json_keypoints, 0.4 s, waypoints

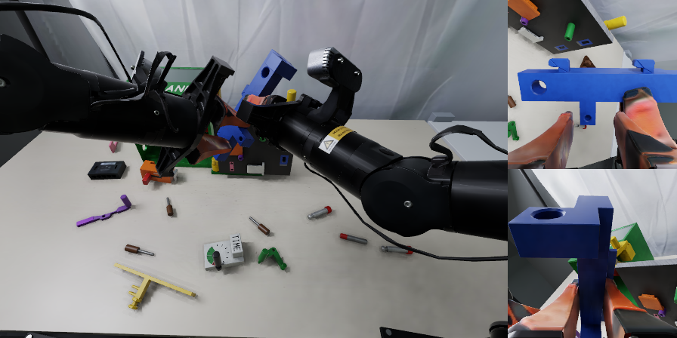R 294 -16 312, 79 61 -4, 50 -68 -54, 20. L 257 20 290, 53 -65 -54, 15 -56 82, 35. Camera -14 -12 481, 72 0 -70, 0 -100 0
{"right": {"points": [199.5, -89.9, 316.6, 284.2, -2.8, 322.4, 304.1, -29.8, 300.7]}, "left": {"points": [193.3, 97.9, 354.7, 261.4, 4.5, 312.4, 253.2, 35.4, 267.2]}}

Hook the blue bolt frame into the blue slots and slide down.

{"right": {"points": [206.0, -90.2, 288.6, 307.8, -27.1, 275.8, 315.0, -43.7, 267.2]}, "left": {"points": [185.8, 135.4, 364.4, 265.4, 32.1, 343.0, 251.9, 99.3, 255.8]}}
